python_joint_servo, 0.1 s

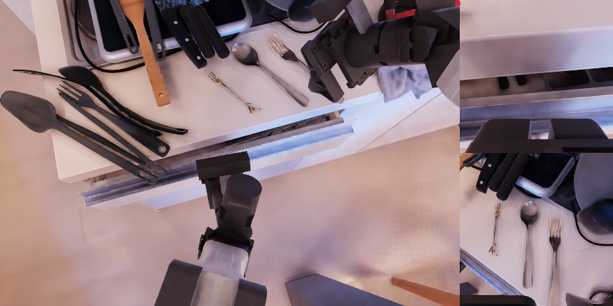R joints -4 124 108 -42 -22 -30, 512 -193 274, 49 35 -80, 56 -83 -2, 73. L joints -32 136 55 41 -22 -16, 422 22 59, 80 -4 -60, -7 -100 -3, 0. Camera 287 39 792, 25 -6 -97, -25 -97 0
right.servo_j([-0.076, 2.170, 1.877, -0.739, -0.383, -0.531])
right.gripper.move(0.073)
left.servo_j([-0.557, 2.376, 0.956, 0.713, -0.383, -0.274])
left.gripper.move(0.000)

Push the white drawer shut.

right.servo_j([-0.076, 2.179, 1.888, -0.746, -0.380, -0.531])
right.gripper.move(0.074)
left.servo_j([-0.556, 2.377, 0.980, 0.752, -0.399, -0.267])
